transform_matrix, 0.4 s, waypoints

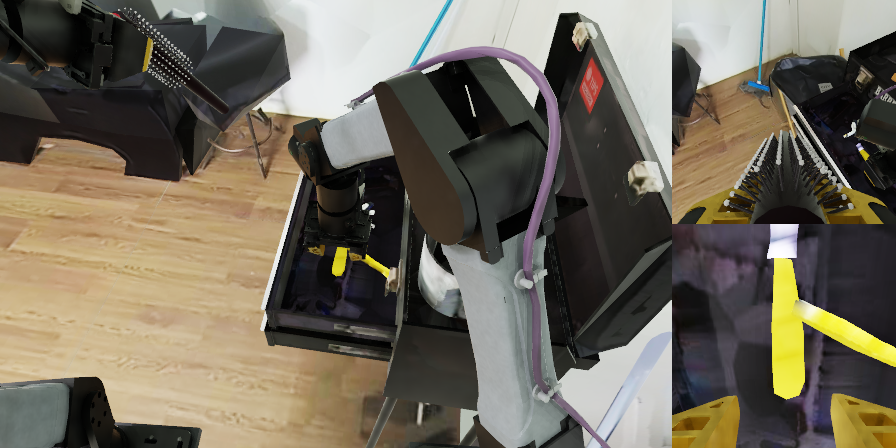R 336 -23 -23, 5 -1 -100, -12 -99 0, 43. L 349 197 329, 76 -40 -51, -51 -85 -9, 13. Camera -81 -46 571, 62 4 -78, 6 -100 0
right matrix: 0.992 -0.120 0.047 0.336 -0.120 -0.993 -0.009 -0.023 0.048 0.004 -0.999 -0.023; gripper: 0.043
left matrix: 0.400 -0.512 0.760 0.349 -0.335 -0.853 -0.399 0.197 0.853 -0.095 -0.513 0.329; gripper: 0.013

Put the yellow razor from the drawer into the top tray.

right matrix: 0.991 -0.111 0.071 0.337 -0.112 -0.994 0.005 -0.020 0.070 -0.013 -0.997 -0.050; gripper: 0.044
left matrix: 0.401 -0.511 0.760 0.349 -0.335 -0.854 -0.398 0.197 0.853 -0.095 -0.513 0.329; gripper: 0.000
